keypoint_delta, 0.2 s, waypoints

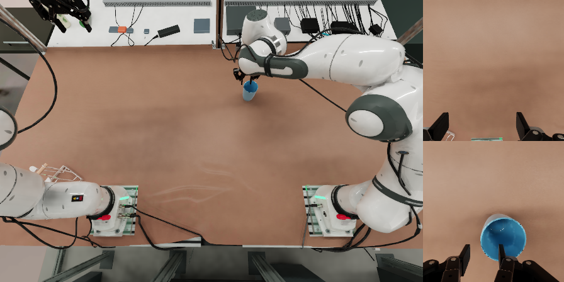R 167 786 592, 7 100 -1, 100 -7 -1, 42. L -470 458 559, 1 99 -11, 100 -1 -1, 87. Camera 937, -2 95 32, 100 2 0

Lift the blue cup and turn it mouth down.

R498531501494500501503500501 L500500500505500500496500500
